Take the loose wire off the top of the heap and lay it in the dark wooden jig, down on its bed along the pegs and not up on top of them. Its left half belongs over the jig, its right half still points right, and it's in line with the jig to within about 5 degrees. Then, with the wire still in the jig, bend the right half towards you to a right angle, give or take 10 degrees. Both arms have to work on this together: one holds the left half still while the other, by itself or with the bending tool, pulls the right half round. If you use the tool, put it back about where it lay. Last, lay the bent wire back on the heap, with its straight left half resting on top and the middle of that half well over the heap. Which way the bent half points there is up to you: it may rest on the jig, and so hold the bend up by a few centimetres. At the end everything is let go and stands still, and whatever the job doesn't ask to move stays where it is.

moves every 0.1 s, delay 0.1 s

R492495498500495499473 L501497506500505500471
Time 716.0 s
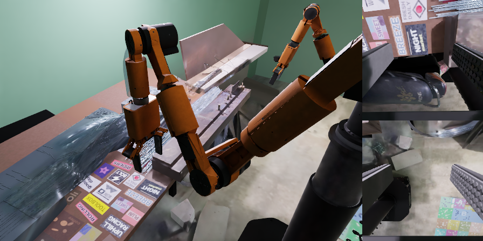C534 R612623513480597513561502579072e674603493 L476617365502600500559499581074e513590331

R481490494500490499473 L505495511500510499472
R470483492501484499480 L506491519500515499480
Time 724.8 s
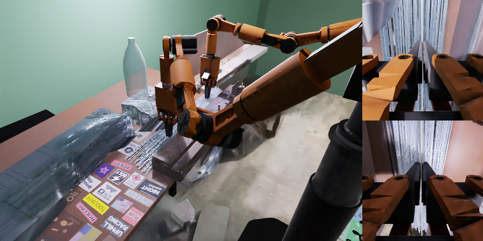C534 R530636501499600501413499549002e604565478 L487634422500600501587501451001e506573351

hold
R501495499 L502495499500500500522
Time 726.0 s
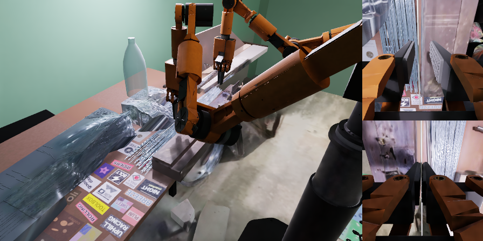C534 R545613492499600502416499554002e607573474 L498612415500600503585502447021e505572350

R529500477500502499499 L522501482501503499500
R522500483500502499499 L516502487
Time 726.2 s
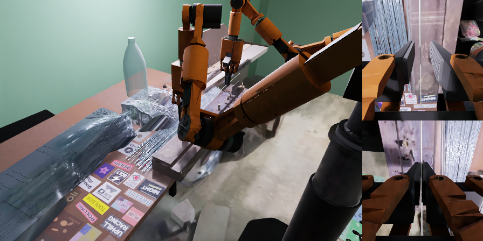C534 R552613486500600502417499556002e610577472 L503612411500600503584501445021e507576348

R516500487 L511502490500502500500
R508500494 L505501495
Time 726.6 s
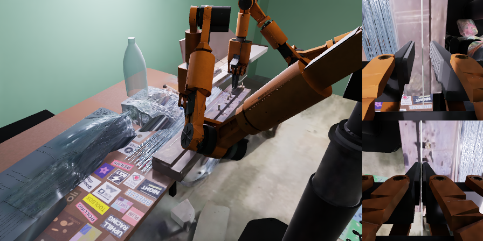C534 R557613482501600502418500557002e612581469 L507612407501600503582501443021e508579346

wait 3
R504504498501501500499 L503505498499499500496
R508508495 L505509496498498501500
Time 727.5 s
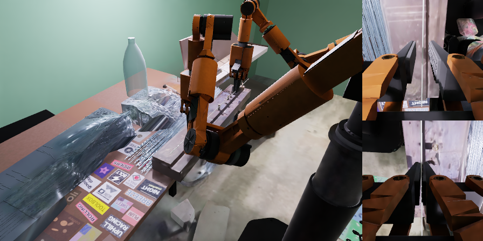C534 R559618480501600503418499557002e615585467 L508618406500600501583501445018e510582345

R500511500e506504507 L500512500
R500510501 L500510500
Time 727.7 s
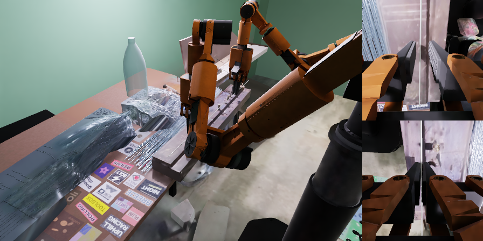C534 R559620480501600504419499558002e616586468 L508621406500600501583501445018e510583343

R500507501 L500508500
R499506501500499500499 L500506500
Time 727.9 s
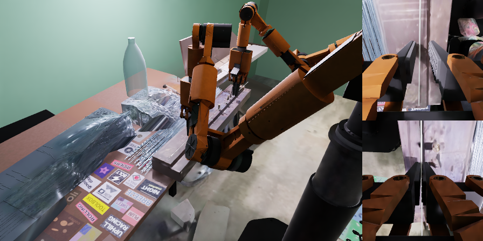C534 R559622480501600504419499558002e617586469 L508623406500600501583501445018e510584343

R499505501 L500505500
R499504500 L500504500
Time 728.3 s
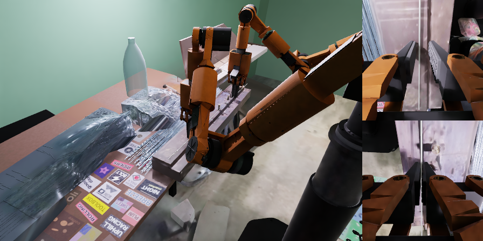C534 R558624480501600504418499558002e618587469 L508625406500600501583501445018e510584342

Re502500506
hold
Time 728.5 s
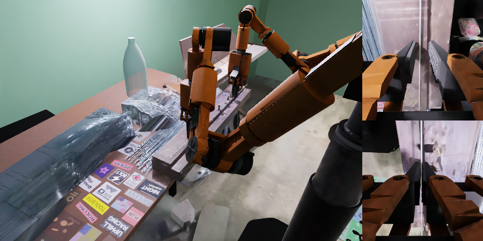C534 R559624480501600503418499558002e618587469 L508625406500600501583501445018e511584342

hold
hold
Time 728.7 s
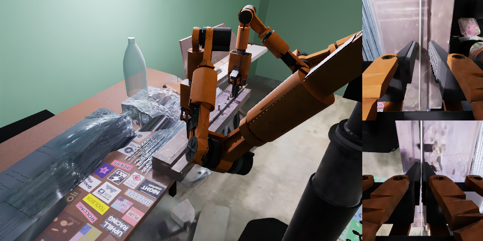C534 R559624480501600503418499558002e618587470 L508625406500600501583501445018e511584342

hold
L501501500
L500501499500500500483
L500501500500500500483
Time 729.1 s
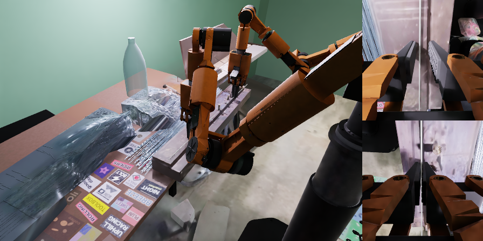C534 R559624480501600504418499557002e618587470 L508625406500600501583501445013e511584342

L500500500500500500492
hold
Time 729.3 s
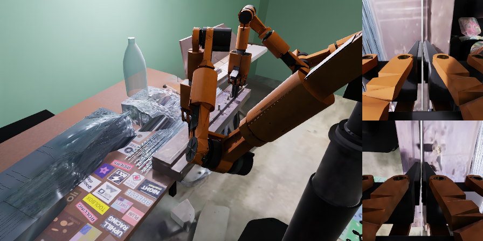C534 R559624480501600504418499557002e618587470 L508625406500600501583501444002e511584342

hold
hold
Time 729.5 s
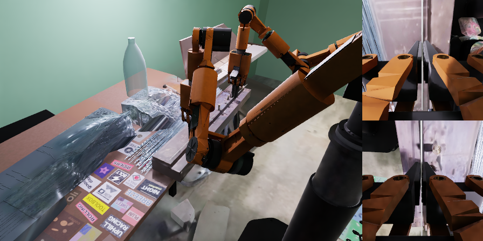C534 R559624480501600504418499557002e618587470 L508625406500600502583501444002e511584342

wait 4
R504499498500503500499
R508499495500507500499
R512500490500511500499
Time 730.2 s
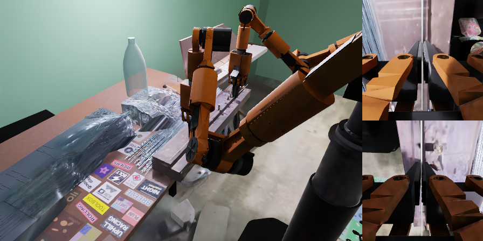C534 R560624480501600504420499560002e619588469 L508625406500600502583501444002e511585342

R516500486500515500499
R518500482500517500499
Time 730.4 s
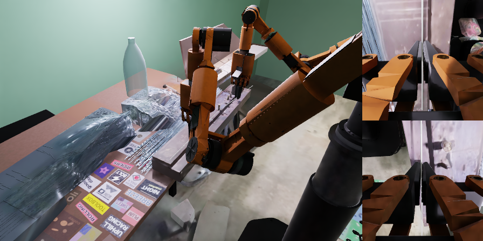C534 R562624477502600504426499567002e620589467 L508625406500600502583501445002e511585342

R518500480500519500499e509510488
R516500478500520500499e508509488
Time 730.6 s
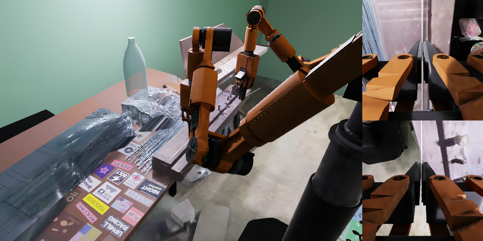C534 R566624473502600503437499577002e621591463 L508625407500600502583501445002e511585342

R515500477500519500499
R513500475500519500499 L500500500501500499499
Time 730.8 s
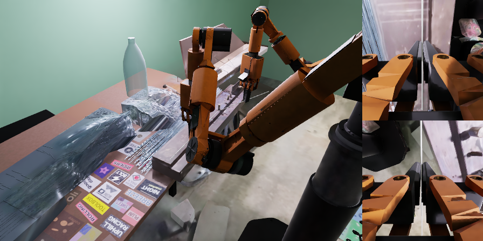C534 R570624469502600503449498586002e623593460 L508625407500600502583502445002e511585341

R511501474501520500499
R509501474501520500499
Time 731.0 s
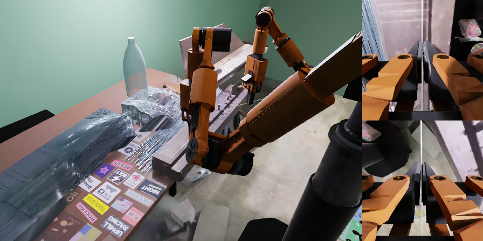C534 R572624463503600503462498592002e624595455 L508625407500600503583502445002e510585341

R508500473500520500499e504504484
R505500472500520500499e503502486
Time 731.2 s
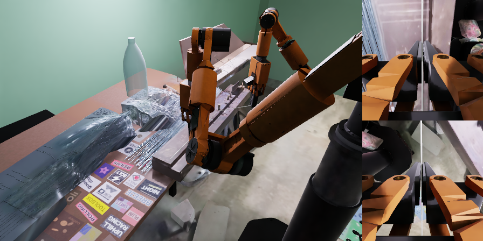C534 R574624457503600503477498597002e625595449 L508625407500600503583501445002e510585341

R503500472501518501499
R501500472501520501499
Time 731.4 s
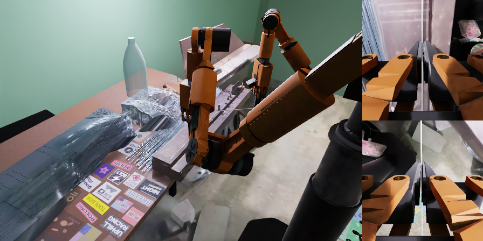C534 R575624452504600503491497600002e625596446 L508625407500600503583501445002e510585341

R499500472500520500499
R496500472500520500499e498497484
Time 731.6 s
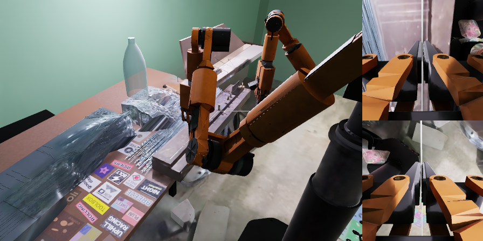C534 R576624446504600504506496600002e626596440 L508625407501600503583501445002e510585341

R495500472501520501499e498497489
R493499473501518501499 L500501500501501500499
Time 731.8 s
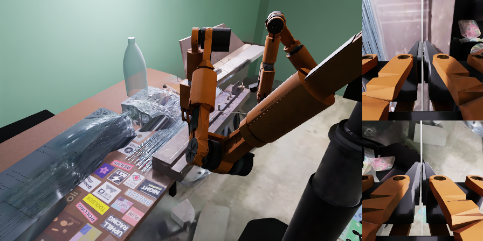C534 R575624439504600503522496597002e625595436 L508625407501600503583501445002e510585341

R491499474501520500499
R490500477501518500499e490495510
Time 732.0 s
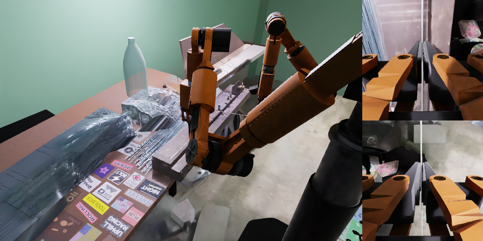C534 R573624434504600503536495593002e625594434 L508625407501600504583502444002e510585341

R489500480501515501499
R491500486501511500499
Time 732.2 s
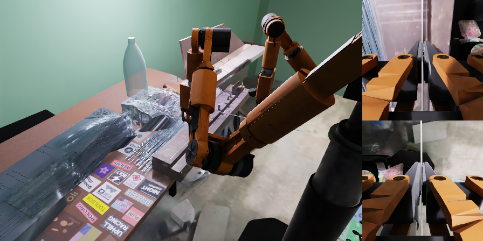C534 R571624429504600504549495587002e623593435 L508625407501600504583502444002e510585340

R493500489501509500499e492495509
R496499495500505501499
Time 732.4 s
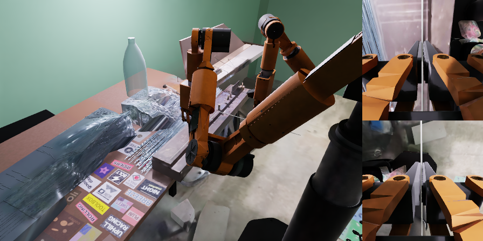C534 R569624426504600504556494583002e621592437 L508625407501600504583502445002e510585340

hold
hold
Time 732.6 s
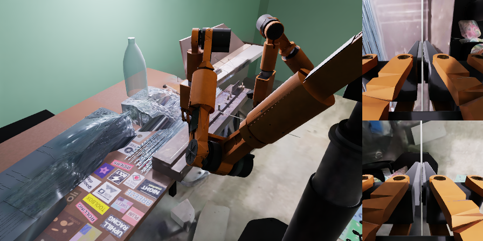C534 R569624425504600504558494582002e620591438 L508625407501600504583502444002e510585340

hold
hold
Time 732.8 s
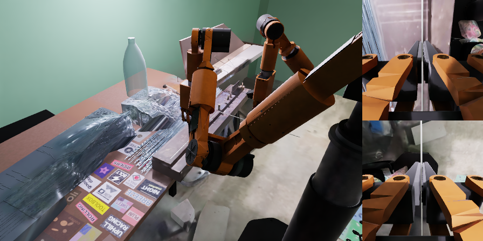C534 R569624425504600504558494582002e620591438 L508625407501600504583502444002e510585340

R499494500 L499494500
R498489501 L499488500
R491487506 L492487504
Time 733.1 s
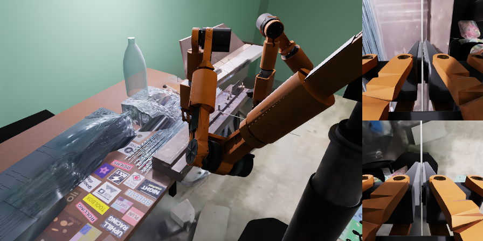C534 R568622425504600504557494582002e619590439 L508624407501600504584501445002e510585341

R484487510500499500499e483486521 L485487507500500500499
R478493514e483486526 L479492510500499500499
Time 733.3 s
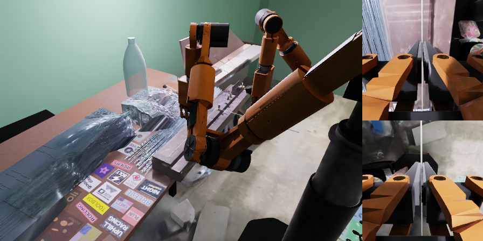C534 R566619426504600504557495582002e616588441 L506621408501600504584501445002e509582342

R473498517499498501499 L475498513500498500499
R471499519499498501499 L473500513
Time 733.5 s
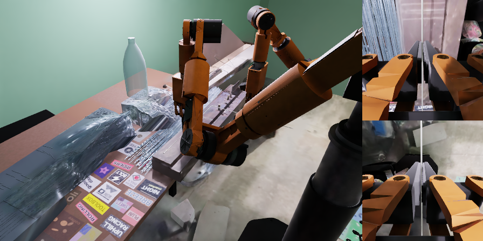C534 R561618429504600503556495583002e613585446 L501620410501600503585501447002e507580344

R471499519500498501499 L473499513500498500499
R471499519500498501499 L474499513
